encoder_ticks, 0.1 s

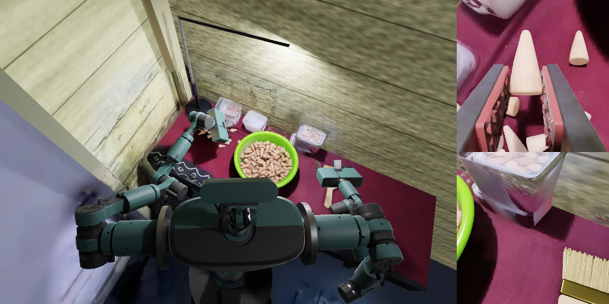R joints 77 -82 68 141 -18 -75 -158, 332 -418 187, 82 1 -58, -1 -100 -2, 86. L joints -125 -120 111 -55 -12 67 53, 577 -10 76, 24 -57 -79, -97 -17 -18, 15. Camera -137 31 1237, 45 -2 -89, -3 -100 1
2923,1110,2816,3648,1839,1199,252,86,627,687,3312,1420,1915,2811,2655,15

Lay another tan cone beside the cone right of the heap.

2923,1110,2816,3648,1839,1199,252,86,620,682,3312,1453,1913,2786,2658,0
